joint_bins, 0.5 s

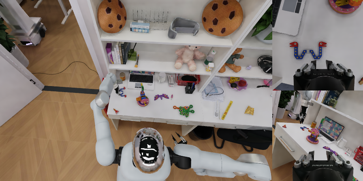R joints -38 -20 -92 133 -7 34 54, 197 -260 215, 85 44 -29, 52 -76 40, 35. L joints -21 -72 114 -33 -63 8 62, 659 233 62, 2 -17 -98, -99 -14 0, 29. Camera -86 42 1442, 49 1 -87, 0 -100 -1

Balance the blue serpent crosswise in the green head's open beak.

104 133 144 135 196 163 100 89 128 128 127 128 129 128 128 70
